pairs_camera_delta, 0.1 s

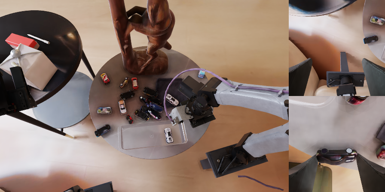R 253 77 760, 5 42 91, -35 -84 41, 66. L -341 28 451, -15 -5 99, 96 -24 13, 87. Camera 738, 0 -43 -90

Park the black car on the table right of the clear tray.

R: position x=+1 y=-4 z=+1 rotation rx=+0.3 ry=+0.3 rz=-0.1 grip=-41 | L: position x=+0 y=+0 z=+0
